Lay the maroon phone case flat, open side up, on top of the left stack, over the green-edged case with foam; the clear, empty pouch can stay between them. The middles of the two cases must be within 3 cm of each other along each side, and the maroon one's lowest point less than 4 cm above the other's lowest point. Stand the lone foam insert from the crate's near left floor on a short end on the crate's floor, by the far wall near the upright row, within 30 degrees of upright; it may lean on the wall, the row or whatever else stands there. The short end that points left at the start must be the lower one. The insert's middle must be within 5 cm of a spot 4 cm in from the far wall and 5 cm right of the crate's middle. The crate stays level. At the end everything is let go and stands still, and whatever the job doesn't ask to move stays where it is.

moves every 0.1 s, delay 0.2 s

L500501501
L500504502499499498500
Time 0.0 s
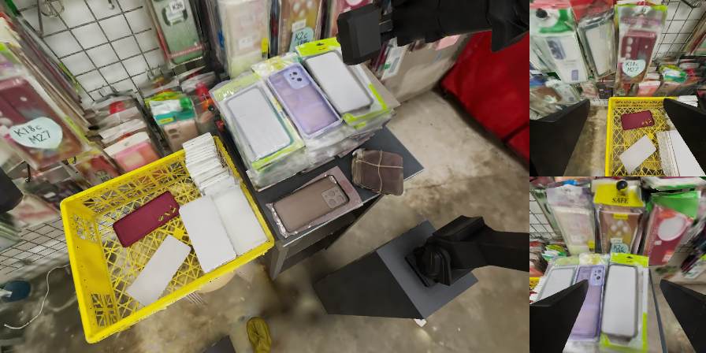C563 R541570352465564569589500546086 L413570283464564567588500547086

L500507504499497495500
L499511507499495493500
L499514509499493491500
L500518511498491489500
L500521513497490488500
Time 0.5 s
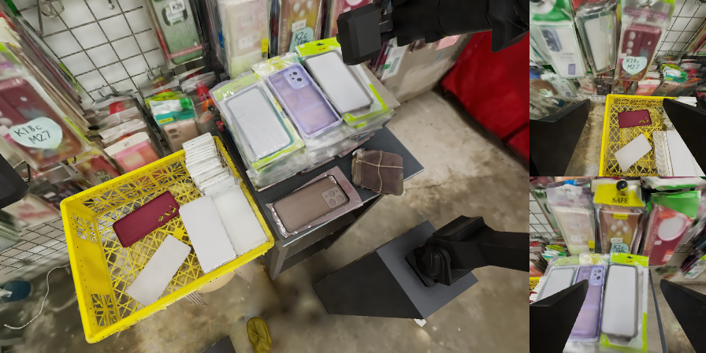C563 R541570352465564569589500546086 L412573285465568565586495551086

L500524514496488487500
L501527514496487486500
L501529514496485486500
L502533515495483486500
L503535515495481487500
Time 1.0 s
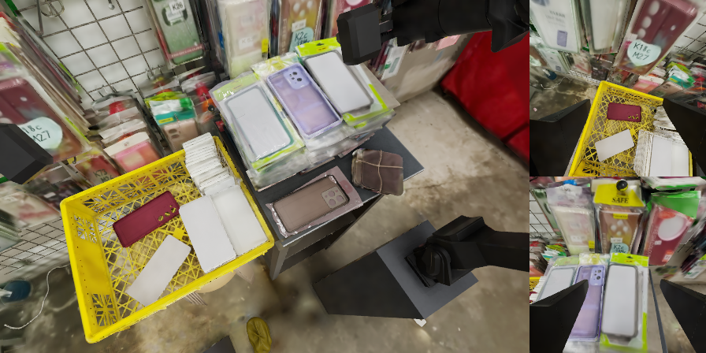C563 R541570352465564569589500546086 L413586291469579553571482568086

L504537514494481487500
L505538513494480488500
L507541512494479489500
L507542510493478491500
L509542509493478492500
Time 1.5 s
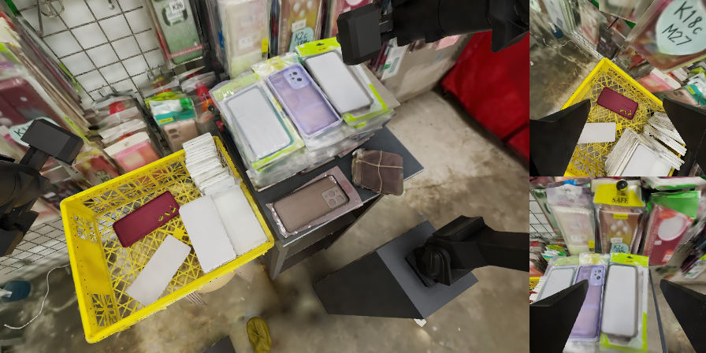C563 R541570352465564569589500546086 L415604298472590534540479589086

L509542506493477493500
L509542505493477495500
L510542503493478497500
L510542501493478499500
L511540499493479500500
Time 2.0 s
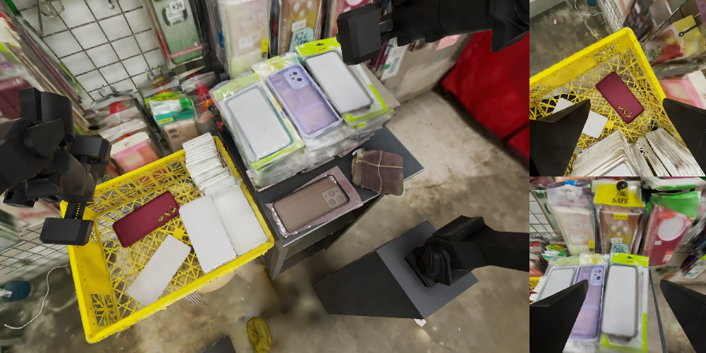C563 R541570352465564569589500546086 L419626301473595511500488599086

L509538498494480501500
L510536496494481502500
L509534495495483504500
L508531495495484504500
L507528494496486504500
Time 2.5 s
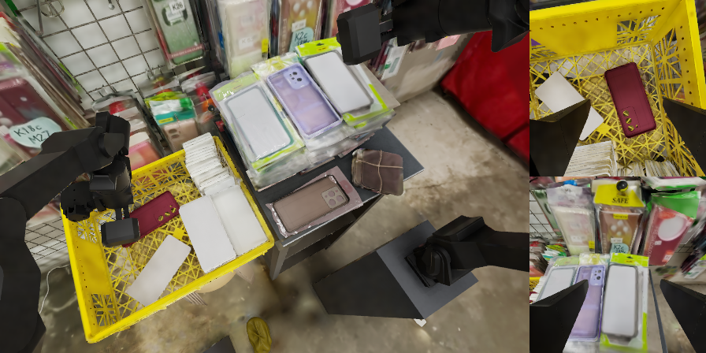C563 R541570352465564569589500546086 L424645300470595490466499594086

L506525494497487505500
L506522494497489505500
L505518495498491504500
L504513496498493503500
L503509497499495502500
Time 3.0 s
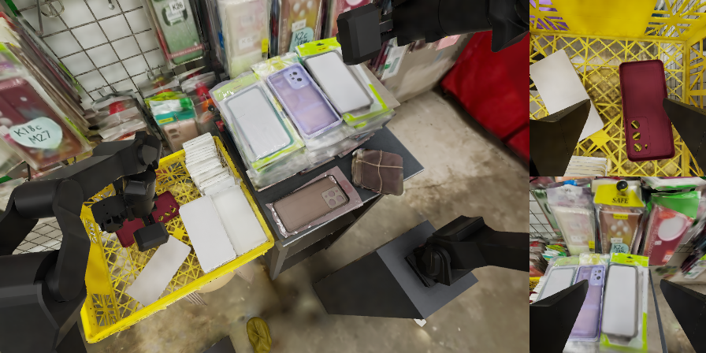C563 R541570352465564569589500546086 L427658297465591477446500584086

L501506498499497502500
hold
hold
hold
hold
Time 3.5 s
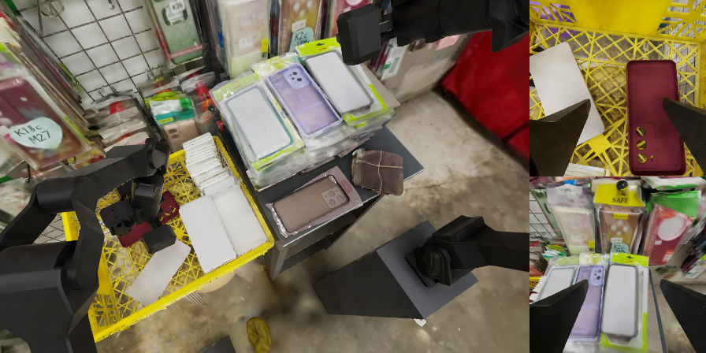C563 R541570352465564568589500546086 L428662295464589473441500581086

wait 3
L501501501500499500460
L501502502500499500460
L501504503500500500460
L501503502500500500475
L501503501
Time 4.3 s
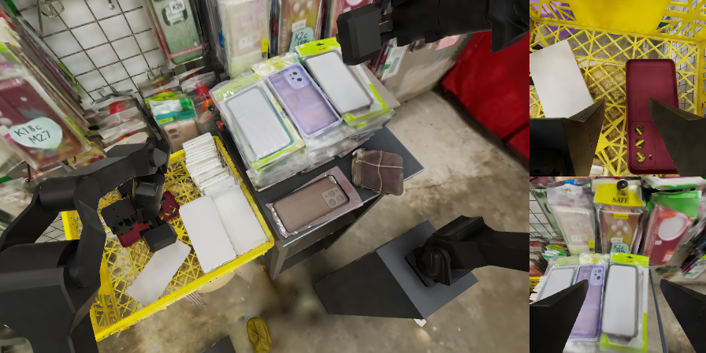C563 R541570352465564568589500546086 L428662296463589473441500580040

L501503502
L501503502
L501503503
L501504502
L501504502
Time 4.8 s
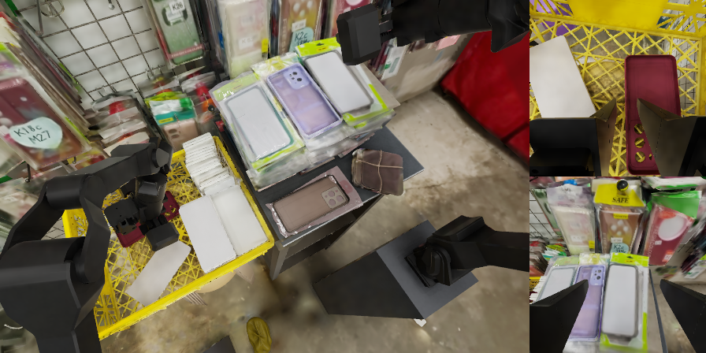C563 R541570352465564568589500546086 L428664297463589473441500580024

L502503501
L501503501
L500504500
L500505500
L500504500
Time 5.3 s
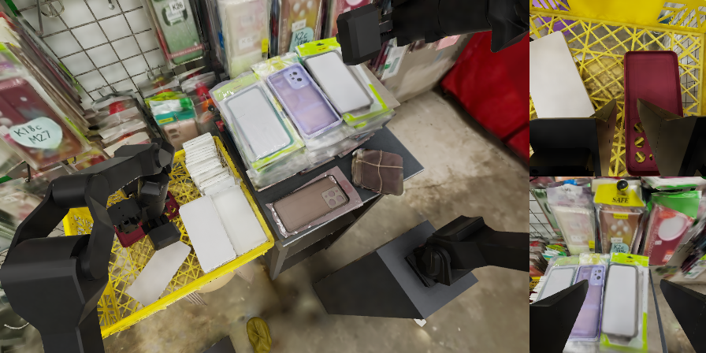C563 R541570352465564568589500546086 L429665298463589473441500580024

L500505500
L500505500
L500505500
L501504500
L500504500
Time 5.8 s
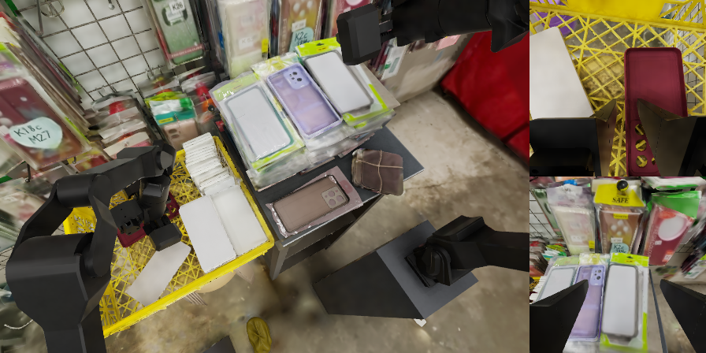C563 R541570352465564568589500546086 L429667298463589473441500580024

L500505500
L500505499
L500504500
L500505499
L500505500
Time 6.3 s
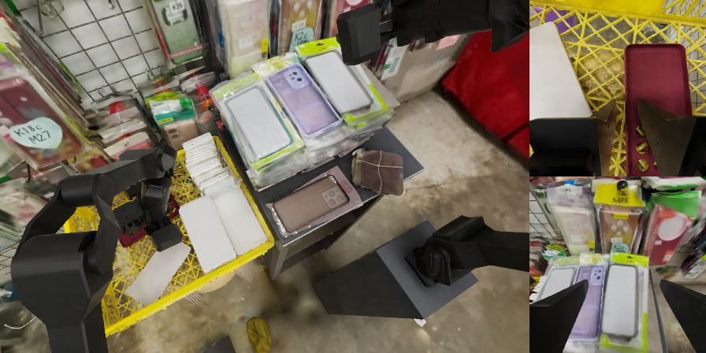C563 R541570352465564568589500546086 L429669298463589473441500580024

L501504500
L500500500
L500500500
L501500500
hold
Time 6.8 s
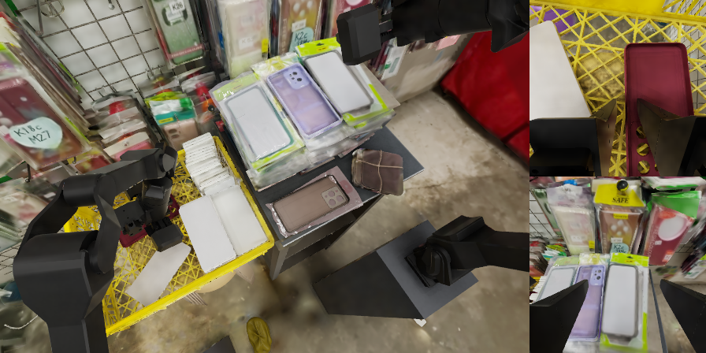C563 R541570352465564568589500546086 L429670298463589473441500580024

hold
L500501500501500500475
L500500500500500500475
L501501499500500500488
hold
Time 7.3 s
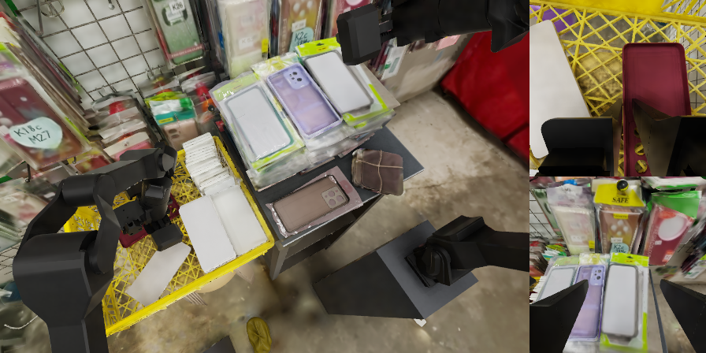C563 R541570352465564568589500546086 L429670298463589474441499580006

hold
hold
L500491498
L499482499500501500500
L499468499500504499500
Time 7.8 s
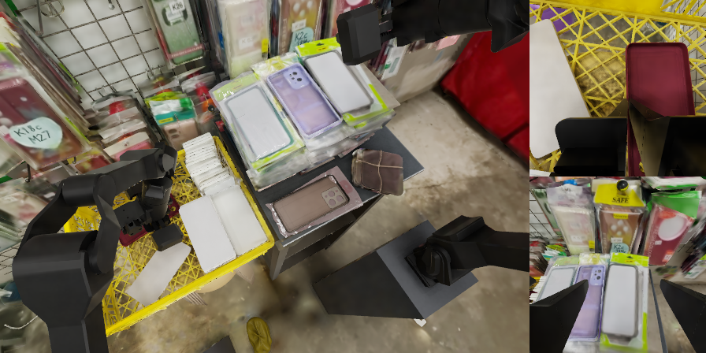C563 R541570352465564568589500546086 L429670298463589474440499580000

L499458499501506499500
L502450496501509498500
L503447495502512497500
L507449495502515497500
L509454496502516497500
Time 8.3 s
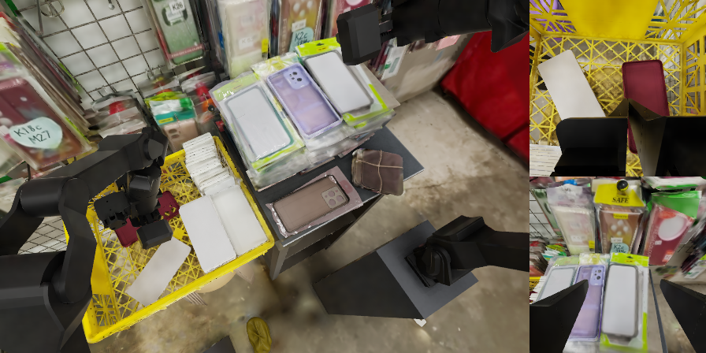C563 R541570352465564568589500546086 L429651297463590478448500586000

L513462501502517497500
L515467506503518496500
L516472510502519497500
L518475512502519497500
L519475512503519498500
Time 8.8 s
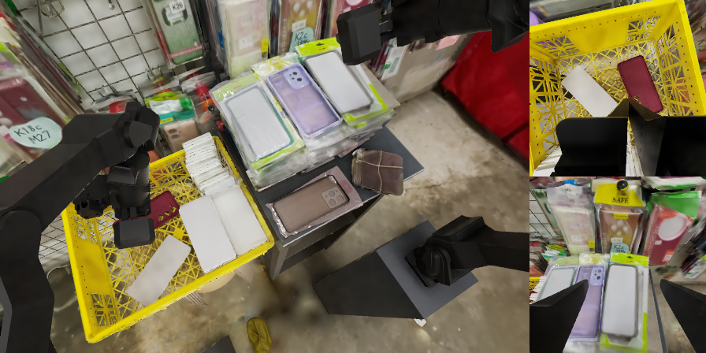C563 R541570352465564568589500546086 L435632297465593491475500597000

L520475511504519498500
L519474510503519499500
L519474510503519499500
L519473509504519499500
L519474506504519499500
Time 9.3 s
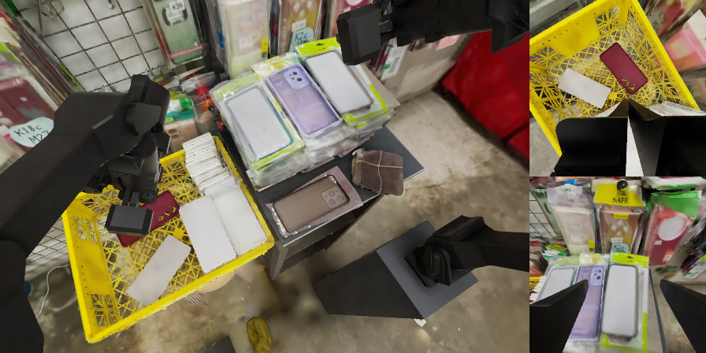C563 R541570352465564568589500546086 L445620303469595505508497600000

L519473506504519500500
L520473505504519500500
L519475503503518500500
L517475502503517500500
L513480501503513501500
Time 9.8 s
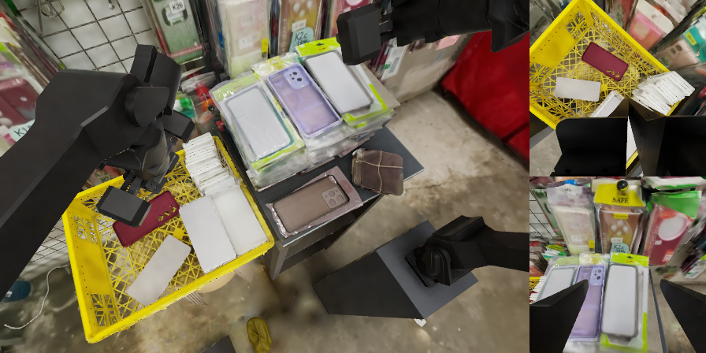C563 R541570352465564568589500546086 L455608305474595519540492591000

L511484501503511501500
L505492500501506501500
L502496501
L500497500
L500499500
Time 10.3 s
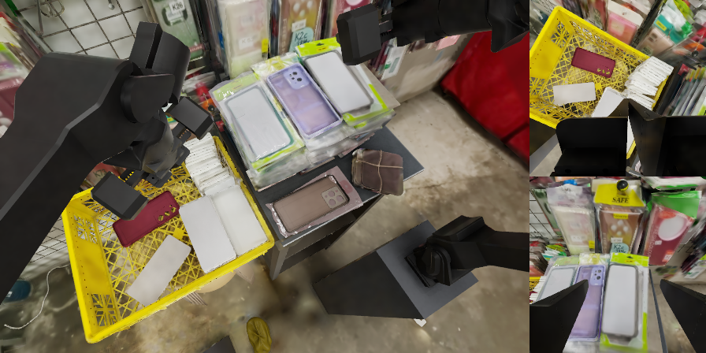C563 R541570352465564568589500546086 L460601306478594526557490582000

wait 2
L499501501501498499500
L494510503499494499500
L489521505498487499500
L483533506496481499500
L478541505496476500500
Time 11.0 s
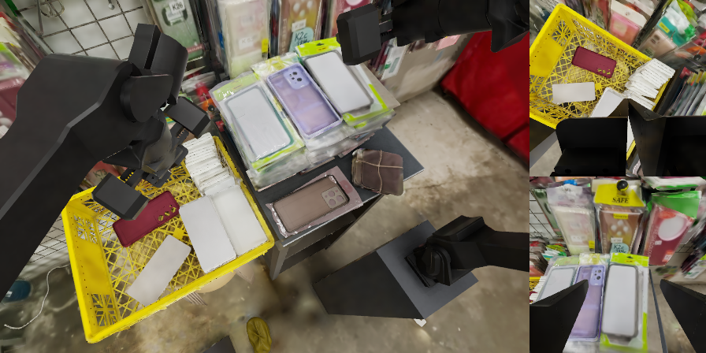C563 R541570352465564568589500546086 L459603307478594525552490585000

L474548504495472500500
L471553501495469501500
L469555497495467502500
L469558492495467503500
L469557489496467504500
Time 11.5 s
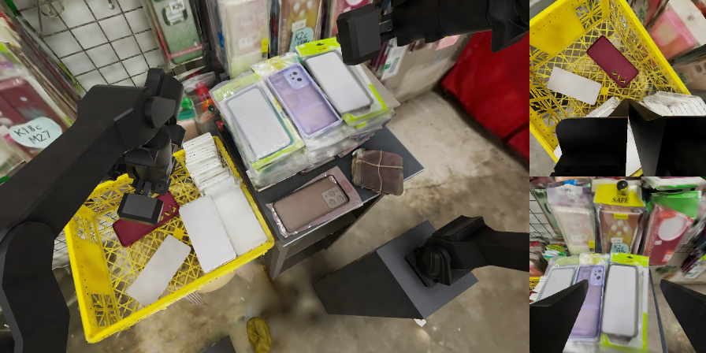C563 R541570352465564568589500546086 L447626308469595505508498600000

L471554485496469505500
L474550483497471505500
L477543483497475506500
L481536483497479505500
L487526486498485504500
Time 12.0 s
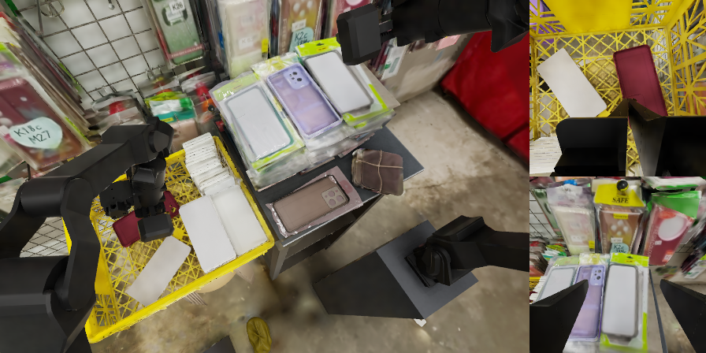C563 R541570352465564568589500546086 L433653301465592481456502590000

L493515492500491503500
L496506497500497501500
hold
hold
hold
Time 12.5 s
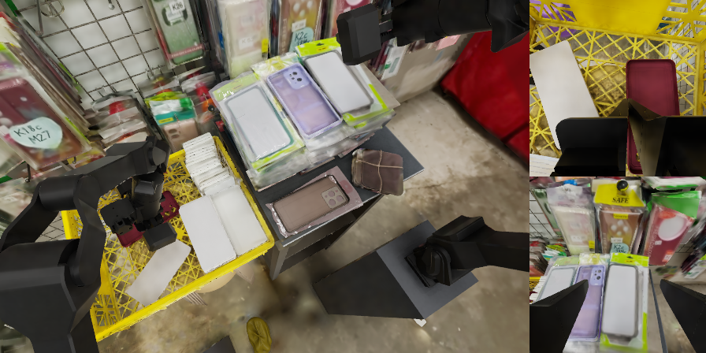C563 R541570352465564568589500546086 L428662296464589472440501580000

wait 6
L501502501500500500526
L500504501500499501526
L501504501500500501520
L501503501
L500503501
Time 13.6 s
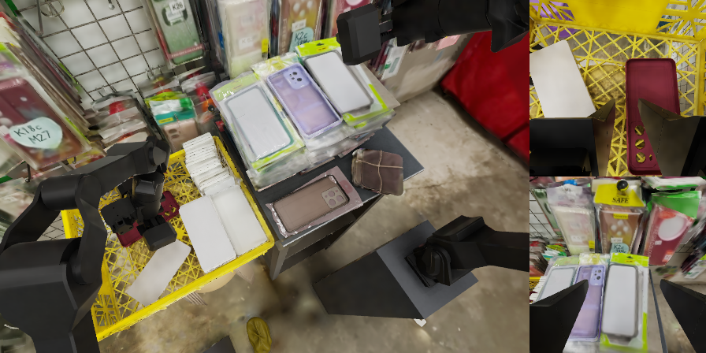C563 R541570352465564568589500546086 L428662296464589472440501580026

L501504501
L500504501
L500502501
L500503501
L501504502
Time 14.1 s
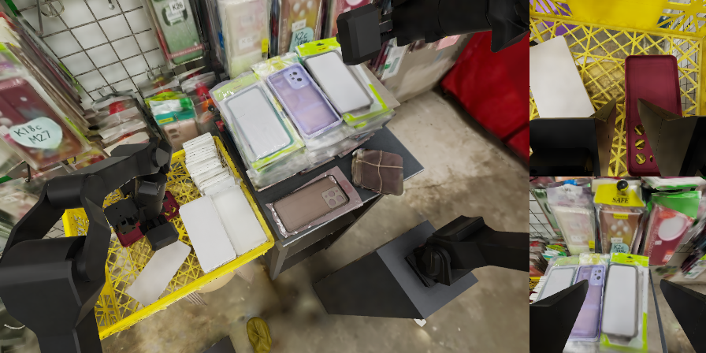C563 R541570352465564568589500546086 L428664297463589473440500580025

L501505502
L500503500
L500503500
L500504500
L500505500
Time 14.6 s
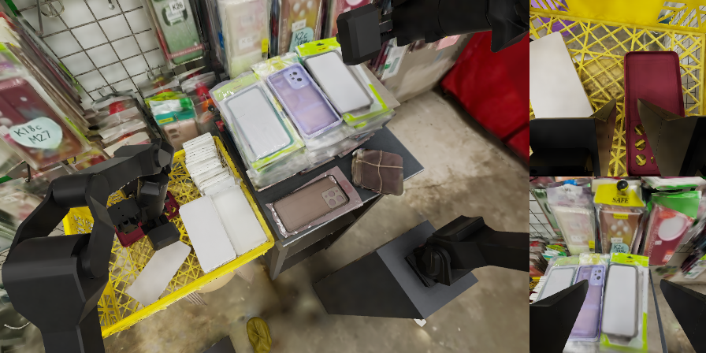C563 R541570352465564568589500546086 L428666298463589473441500580025

L499504499
L500504500
L500504500
L500505500
L500505499
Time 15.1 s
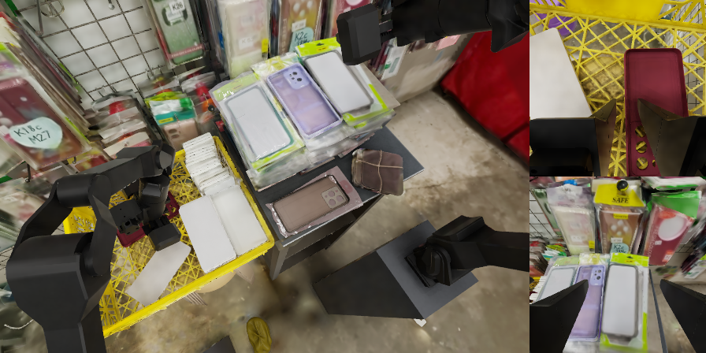C563 R541570352465564568589500546086 L428668298463589473441500580025

L500505499
L500504501
L500505499
L500504499
L500505500
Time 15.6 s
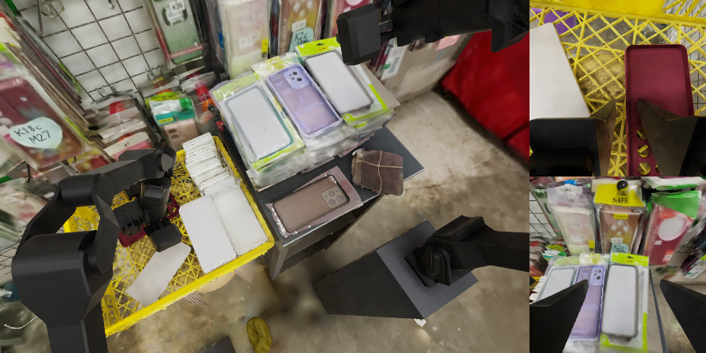C563 R541570352465564568589500546086 L428670298463589473441500580025

L500500500
L500500500
L499500499
L500499499
hold
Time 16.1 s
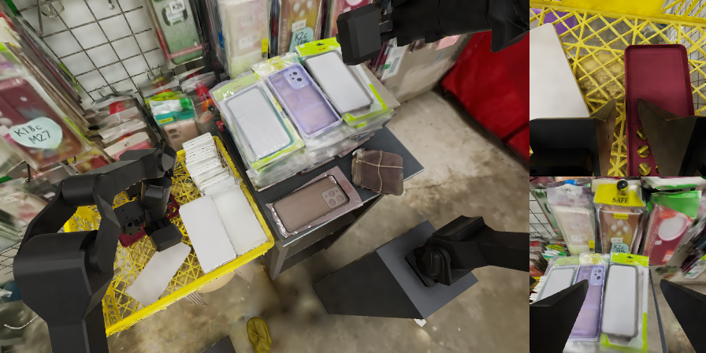C563 R541570352465564568589500546086 L428670298463589472441500581025

L500502498
L500504498
L500505498
L500500500
L500500500
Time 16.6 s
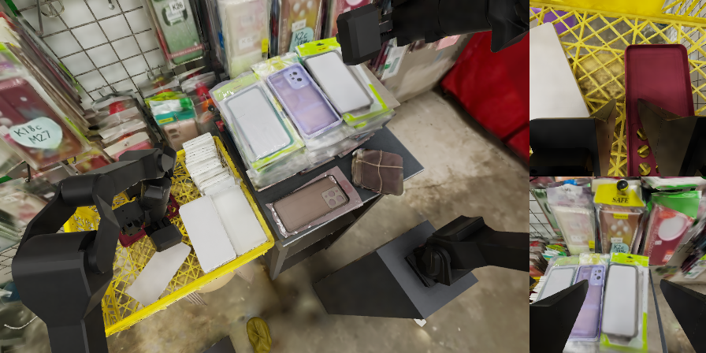C563 R541570352465564568589500546086 L428670298463589473441500581025

L500500499
L500501498
hold
L501501500500500500475
L501501500500500500475
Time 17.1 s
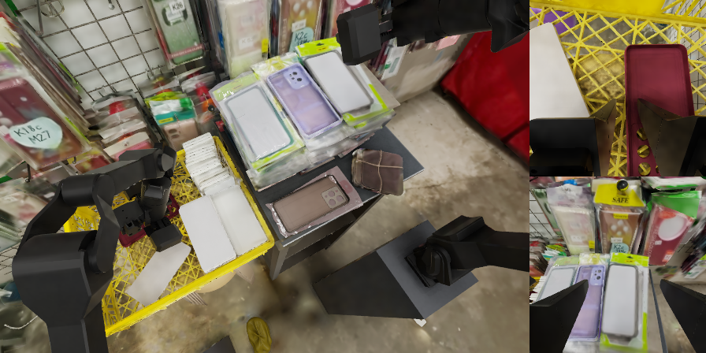C563 R541570352465564568589500546086 L428670298463589473441500580025

L500501500500500500488
L500501499
hold
hold
hold
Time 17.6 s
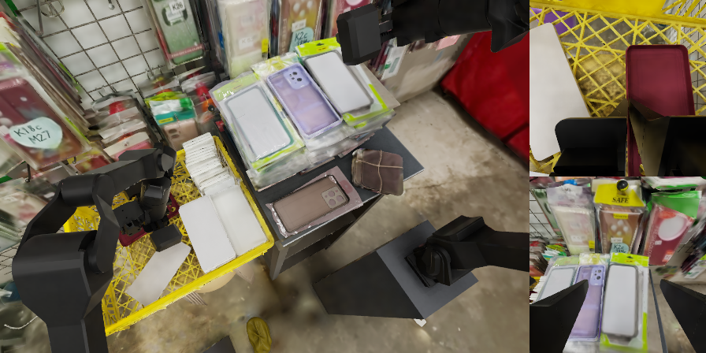C563 R541570352465564568589500546086 L428670298463589473441500581000

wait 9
L500497499
L500492499
L500486499
L499480500
L500472500501503499500
L500466499501505499500
L504456497502510498500
L505451496502512497500
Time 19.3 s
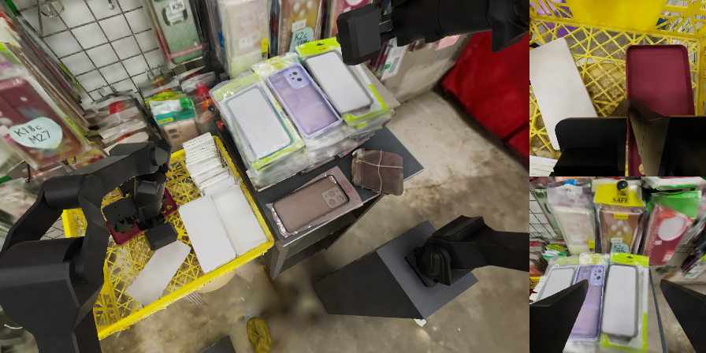C563 R541570352465564568589500546086 L428661297463589474442500581000

L508451496502515497500
L509454496502516497500
L512460500502517497500
L514465504502518497500
L517470509502519497500
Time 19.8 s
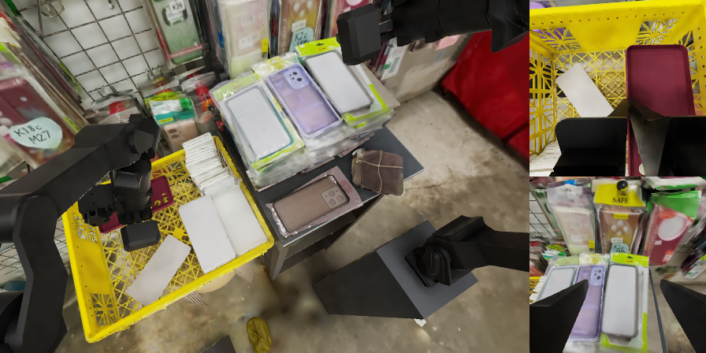C563 R541570352465564568589500546086 L431639296464592485462501593000

L519473512502520497500
L520474513503520497500
L520473512503519498500
L519473511504519499500
L519474510504520499500
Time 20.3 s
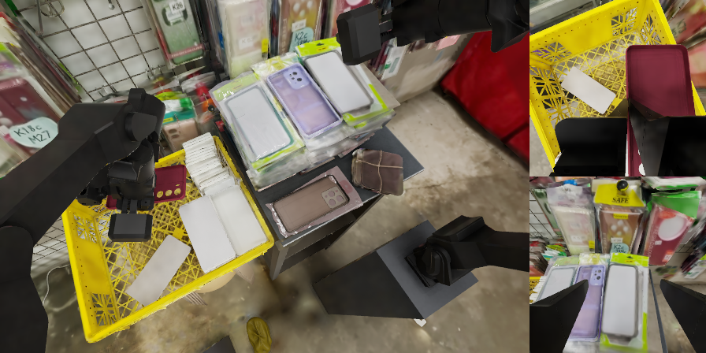C563 R541570352465564568589500546086 L440626300467594498494500600000

L519473508503520499500
L520473507503519499500
L520473506503519499500
L520472505504520500500
L519473503504519500500
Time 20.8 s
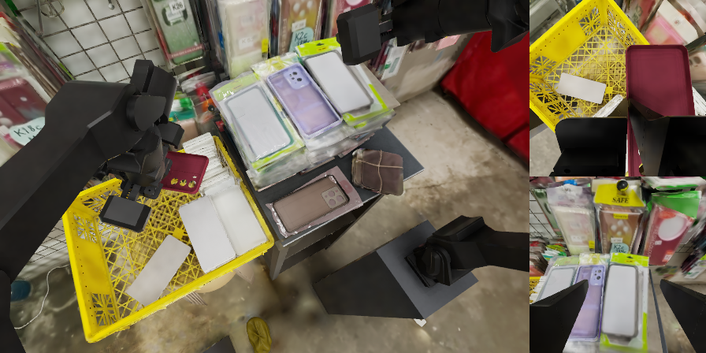C563 R541570352465564568589500546086 L450614304472595513527495596000

L519475503504517501500
L515480501503514501500
L512483500503511501500
L505489500502505500500
L501494501
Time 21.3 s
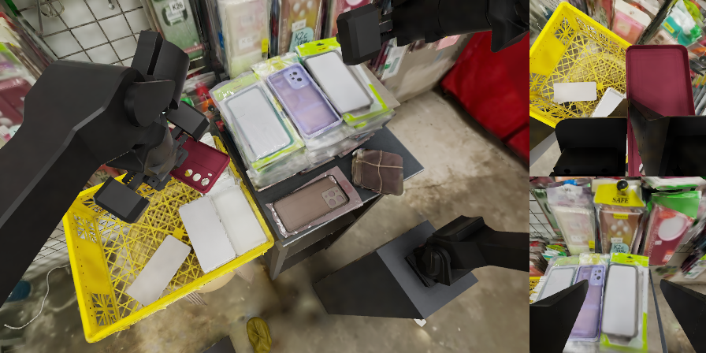C563 R541570352465564568589500546086 L459603306477594525553490584000

L500497501
hold
L500498500
L500498500
L500497500
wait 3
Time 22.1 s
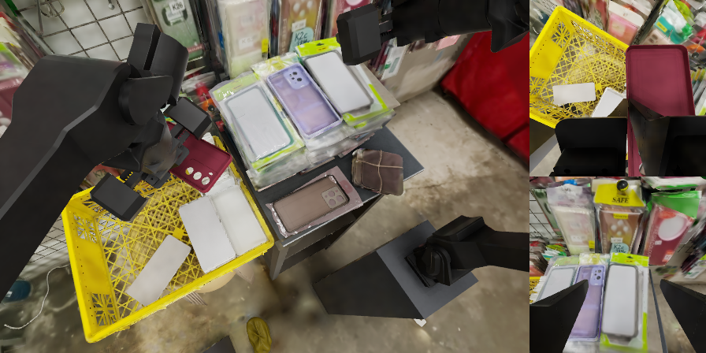C563 R541570352465564568589500546086 L460601306478594527556489582000

hold
L504500505500503500500
L513499518501508501500
L524498534504515502500
L534499546506521502500
L543500549506524502500
L546501548507525503500
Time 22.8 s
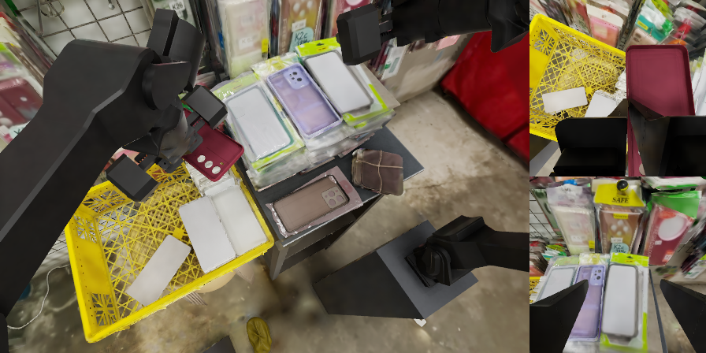C563 R541570352465564568589500546086 L467600315481592533567487573000

L544502542507523504500
L537503532505519503500
L523502520503511502500
L509501508502505501500
L500502502
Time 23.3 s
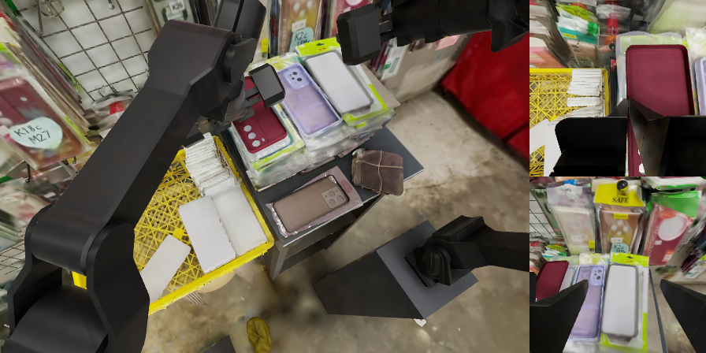C563 R541570352465564568589500546086 L487602335493588547590485542000

hold
hold
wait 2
L500501500
L500503500
L500505500499499500500
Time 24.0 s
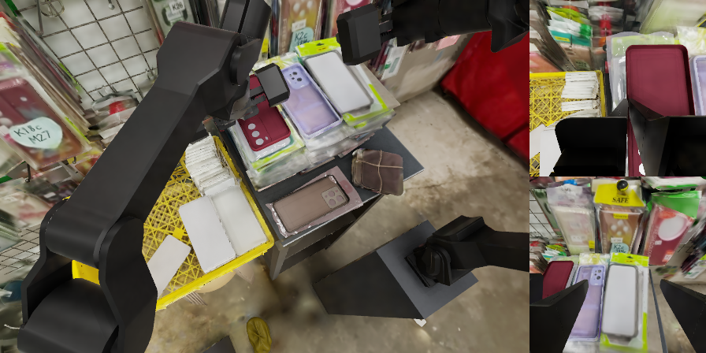C563 R541570352465564568589500546086 L488603336494588548591485539000

L500505500
L501503500
L501504500
L500504500
L500505500
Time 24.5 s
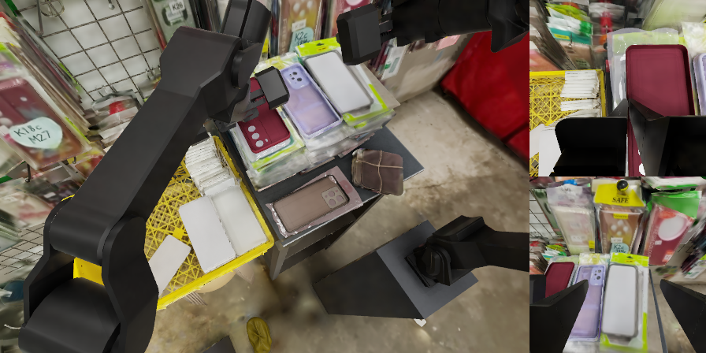C563 R541570352465564568589500546086 L488604336493588547591486540000

L501505500
L500504500
L501503500
L500504500
L500505501
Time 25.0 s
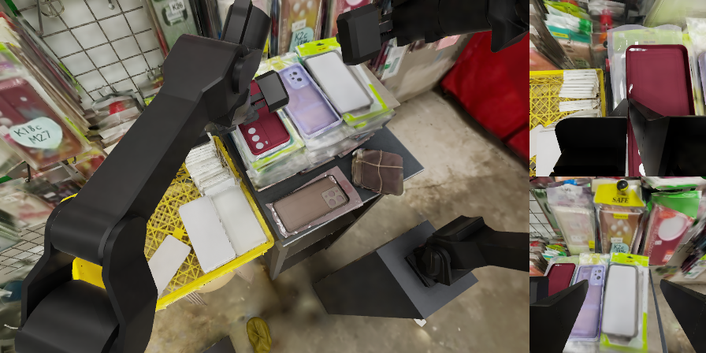C563 R541570352465564568589500546086 L488606336493588547591485540000

L500500500
L500500500
hold
hold
hold
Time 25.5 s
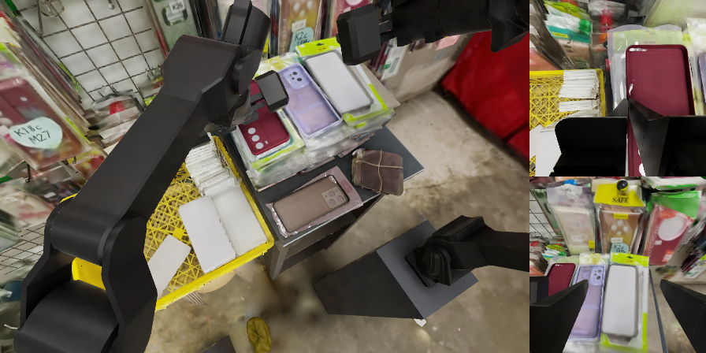C563 R541570352465564568589500546086 L488606336493588548591485540000

L501501500500500500514
L501501500500500500514
L500501500500500500512
hold
hold
hold
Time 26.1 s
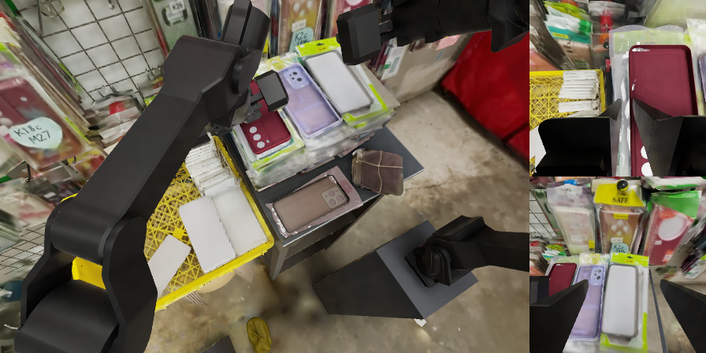C563 R541570352465564568589500546086 L488606337493588548590485540013

hold
L499495499
L499490497
L496483494500497498540
L494479492500495497540
L491476489499492495540
L488477486499490494536
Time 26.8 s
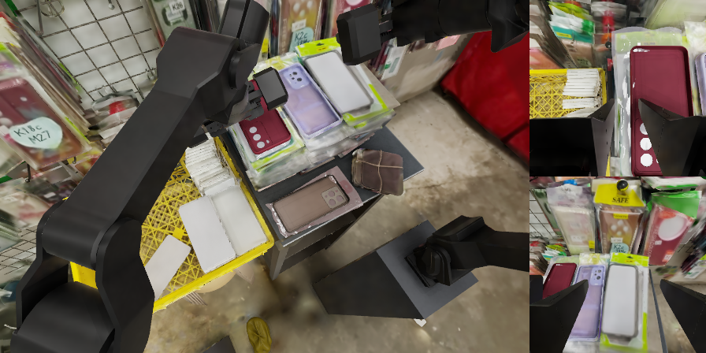C563 R541570352465564568589500546086 L487603335493588546589485542039

L487479484499488493522
L487482484498488493505
L490486486498490494500
L493488489499492495500
L496493494500496498500
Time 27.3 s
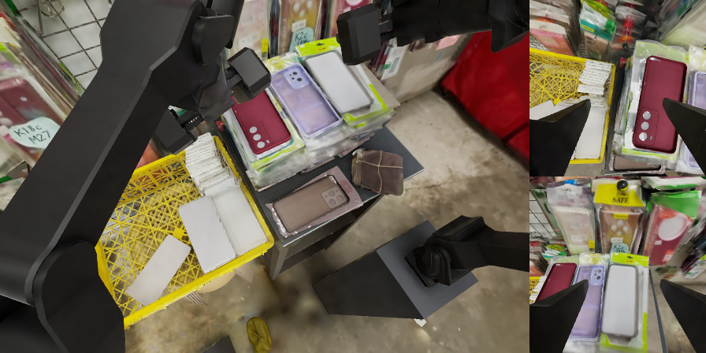C563 R541570352465564568589500546086 L481593328494590542578478558086

L499498498
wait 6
L499501500500499500500
L496505500499497499500
L490511500499494497500
L486516499498491495500
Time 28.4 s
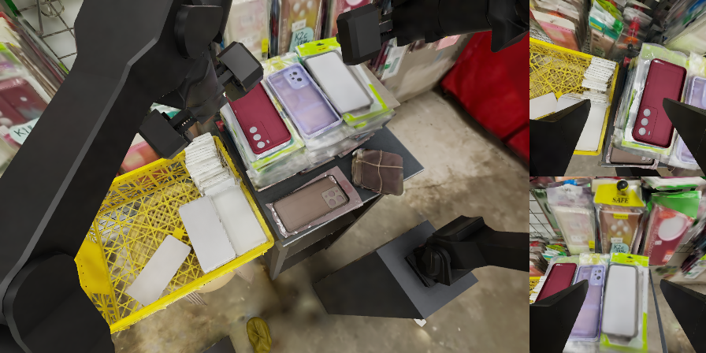C563 R541570352465564568589500546086 L480591326494591541574476563086

L482523497497488494500
L479527495497486493500
L475532493497484492500
L474535489497482492500
L472538484496481491500
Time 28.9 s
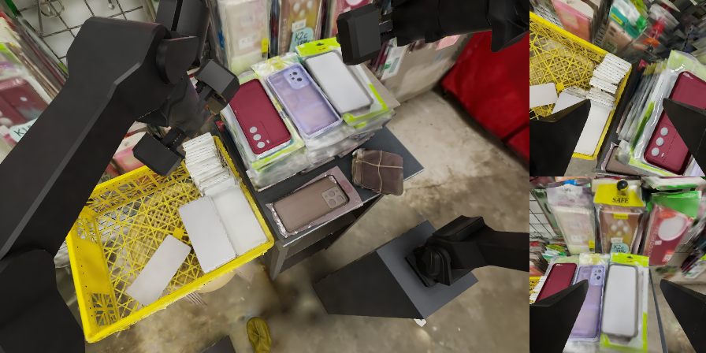C563 R541570352465564568589500546086 L471602324495593537558473577086

L472539480496480491500
L473541476496480490500
L474541472496479490500
L475539470497479490500
L477538467497479491500
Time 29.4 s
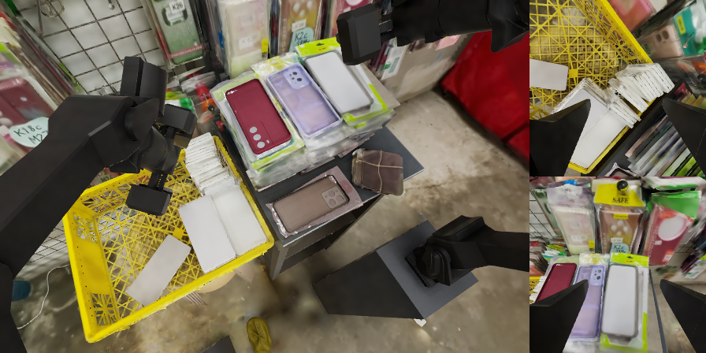C563 R541570352465564568589500546086 L457621314497596529524472593086

L481535465497481492500
L485532465496482492500
L487527468497484493500
L490523471498486494500
L493518475499489495500
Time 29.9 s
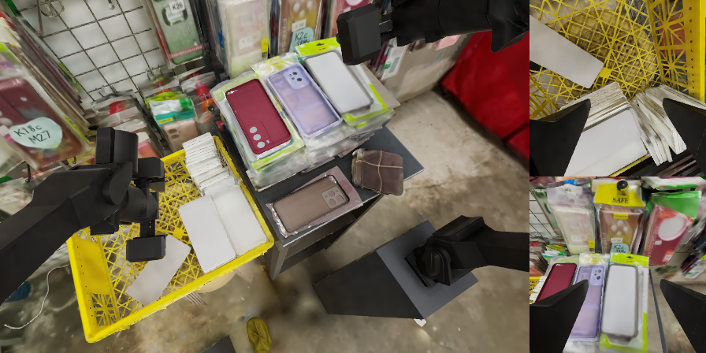C563 R541570352465564568589500546086 L447638297501597523488477596086

L495513481499491496500
L497507489499495498500
L499503496
hold
hold
